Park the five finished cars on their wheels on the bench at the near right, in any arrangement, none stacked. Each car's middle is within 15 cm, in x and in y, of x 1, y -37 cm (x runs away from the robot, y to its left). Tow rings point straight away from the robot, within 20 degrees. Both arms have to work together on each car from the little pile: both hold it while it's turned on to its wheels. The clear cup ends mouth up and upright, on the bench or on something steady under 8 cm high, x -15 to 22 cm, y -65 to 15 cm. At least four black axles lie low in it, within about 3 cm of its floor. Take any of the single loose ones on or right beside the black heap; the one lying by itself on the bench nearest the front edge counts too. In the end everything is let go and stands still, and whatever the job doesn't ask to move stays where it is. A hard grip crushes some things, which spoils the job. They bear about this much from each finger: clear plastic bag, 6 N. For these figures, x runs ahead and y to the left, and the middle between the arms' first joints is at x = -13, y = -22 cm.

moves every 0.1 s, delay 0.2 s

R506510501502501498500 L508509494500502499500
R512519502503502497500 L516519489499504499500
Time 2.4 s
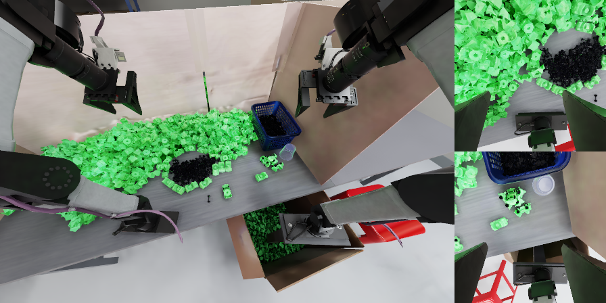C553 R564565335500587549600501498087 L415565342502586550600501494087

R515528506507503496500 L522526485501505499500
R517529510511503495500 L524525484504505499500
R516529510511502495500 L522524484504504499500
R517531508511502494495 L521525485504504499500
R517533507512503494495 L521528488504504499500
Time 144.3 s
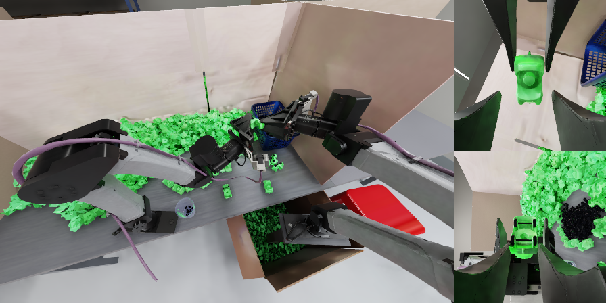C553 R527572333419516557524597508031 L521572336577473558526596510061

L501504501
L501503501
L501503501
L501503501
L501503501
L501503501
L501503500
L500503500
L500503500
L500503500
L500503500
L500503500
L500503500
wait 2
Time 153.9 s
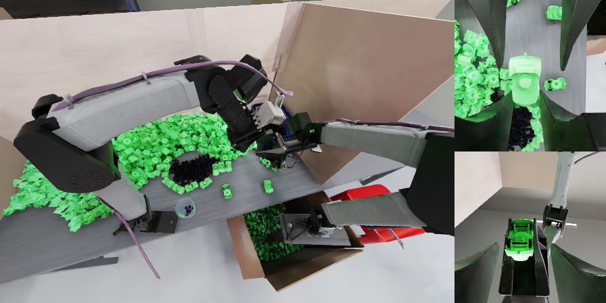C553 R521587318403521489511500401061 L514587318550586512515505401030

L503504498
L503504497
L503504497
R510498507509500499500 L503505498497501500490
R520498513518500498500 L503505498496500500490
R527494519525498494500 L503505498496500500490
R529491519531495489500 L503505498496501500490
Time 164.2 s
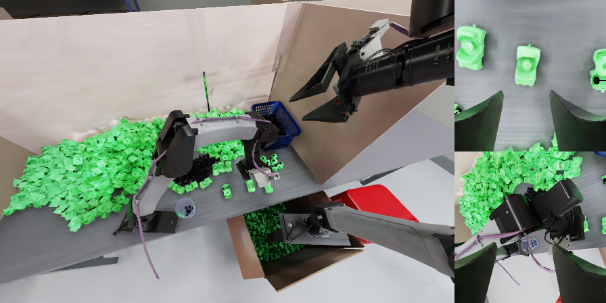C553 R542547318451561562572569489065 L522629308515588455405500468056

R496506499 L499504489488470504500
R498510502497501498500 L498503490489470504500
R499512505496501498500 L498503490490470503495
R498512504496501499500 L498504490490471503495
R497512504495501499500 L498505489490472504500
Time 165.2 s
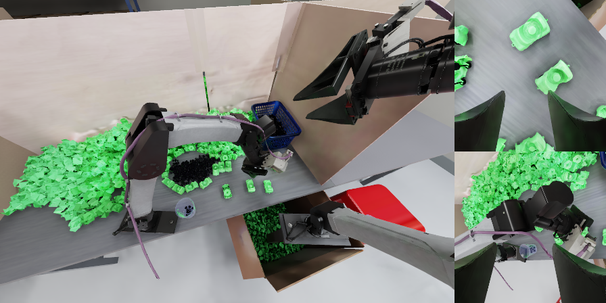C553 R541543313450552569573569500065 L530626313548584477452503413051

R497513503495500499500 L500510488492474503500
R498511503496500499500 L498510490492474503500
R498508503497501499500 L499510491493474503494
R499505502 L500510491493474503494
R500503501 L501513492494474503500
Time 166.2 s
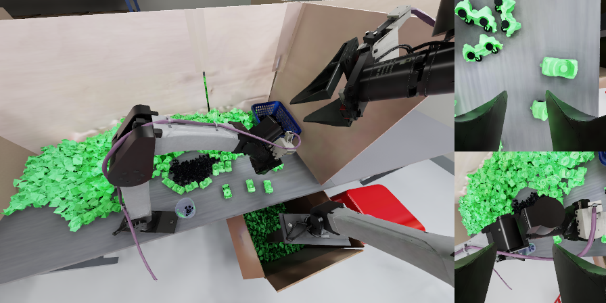C553 R541546314451555567573568498065 L538623318559580513520500402046

R500503501 L517526502497483501500
R500502501 L518535501497489502500
R500502501 L515541499497494504500
R500502501 L508537495497498505500
R500502501 L508533494497501504500
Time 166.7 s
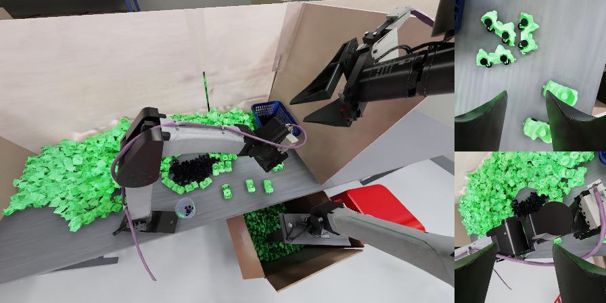C553 R541546314451555567573568498065 L545624323557577528546499411046

R500502501 L510529494498503503500
R500502501 L510531494498503504500
R500502501 L507532493498504505500
R500502501 L504530491497504505500
R499502501 L503527490497504505500
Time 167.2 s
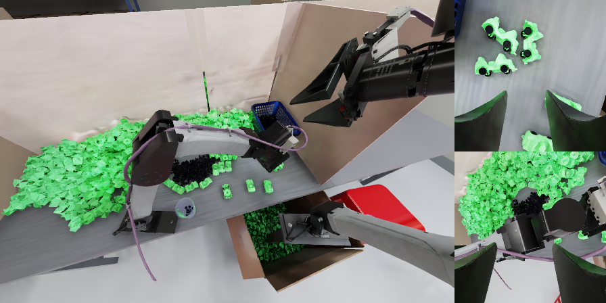C553 R541546314451555567573568498065 L547626325557576530547499412046

L502523492498504504500
L502521493499504504500
L500520495500504504500
L500517496501503503500
L500518495500503504500
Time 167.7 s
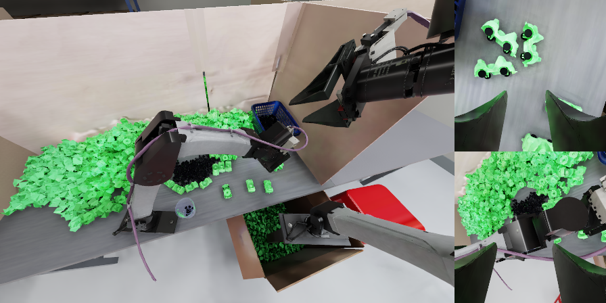C553 R540546314451556567573568497065 L548626325558576530548499412046

L498519494500504504500
L498520493499504504500
L498520492499504505500
L498521492498504505500
L498521492498504505500
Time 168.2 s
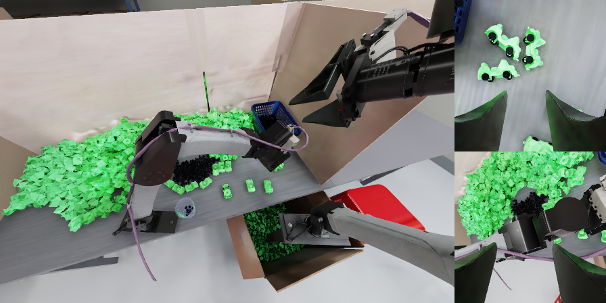C553 R540546314451556567573568497065 L549626326558575532548500412046

L498520492498504505500
L498520491498504505500
L498520491498504505500
L498520492498504505500
L498520492498504505500
L498520492498504504500
L499520492499504504500
L498520491498504504500
L498520491498504505500
L498520491498504505500
L498520492498504505500
L498520492498504504500
L498520492498504504500
L498520491498504505500
L499520491498504505500
L499520491498504504500
L498520492498504504500
L498520491498504504500
L498520491498504504500
L498520491498504505500
L498521491498504505500
L498520491498504504500
L498520491498504504500
L498521491498504505500
L498521491498504504500
L498520492498504504500
L498521491498504505500
L498521491498504505500
L498521491498504505500
L498521491498504505500
L498521491498504505500
L498521491498504505500
L498520491498504504500
L498519492498504504500
L498515493498503503500
L498513493499502502500
L499512493498502502500
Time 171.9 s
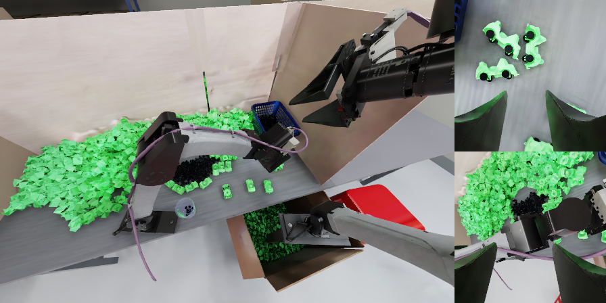C553 R540546314451556567573568497065 L548628326557576531547501412046

L498513493498502502500
L498513494498502503500
L498513494498502503500
L498512494498502502500
L499511494
L499511494
L499511494
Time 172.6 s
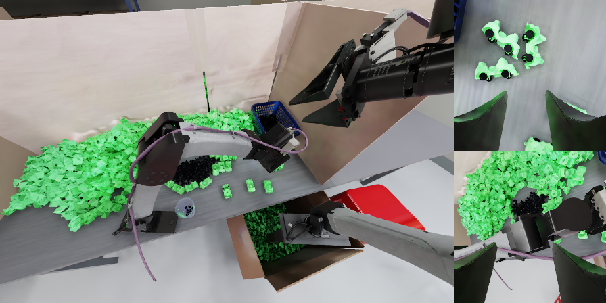C553 R540546314451556567573568497065 L548628326557576531546502411046

L498511494
L499511494
L503523490497503503500
L508536486497505504500
L510542486497505504500
L510539489497504503500
L511527498
L513519504499501498500
L500500500500500500500
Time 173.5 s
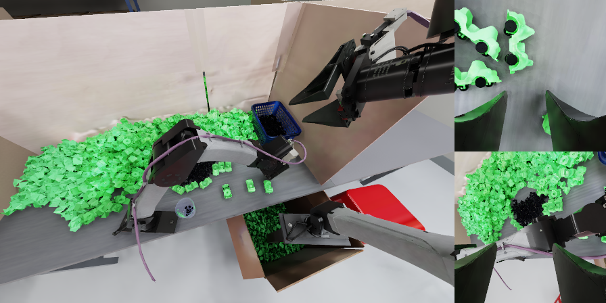C553 R540546314451556567573568497065 L550642322554580527543502410046

L500500500500500500500
L496500499
L496500498
L497499500
L497498503
L498497506
L500496506
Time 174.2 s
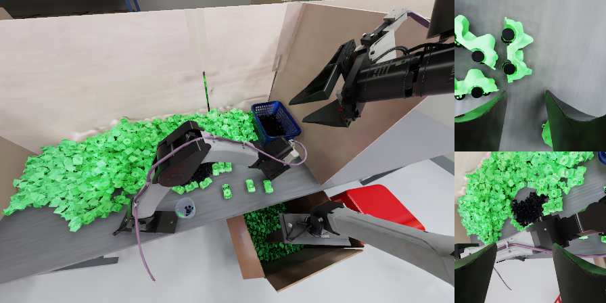C553 R540546314451556567573568497065 L552642323555579527543501410046

L502496505
L502497505
L501498505
L501499504
L501499504
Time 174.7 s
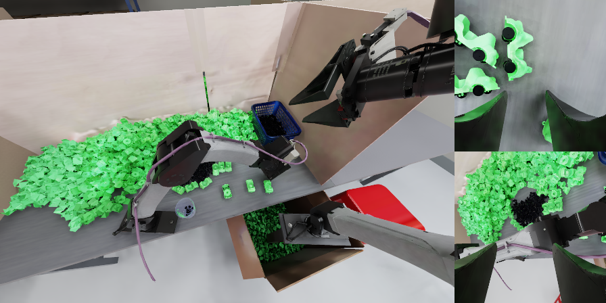C553 R540546314451556567573568497065 L552641323554580527542502409046

L501499504
L501499504
L501499504
L501500504
L500501504
L499502503
L498502502
L499502502
L499502502
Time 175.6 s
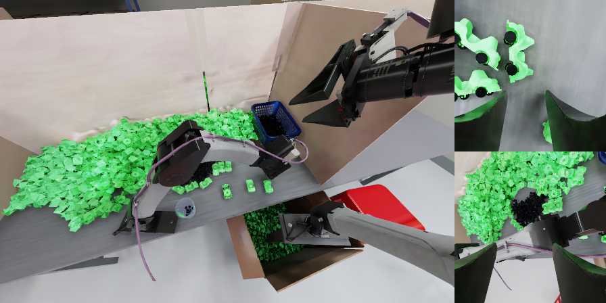C553 R540546314451556567573568497065 L552640324555579527542502409046

L499502502
L499502502
L499502502
L499501501
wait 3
L503502502
L506503505
L508503506
L509503506
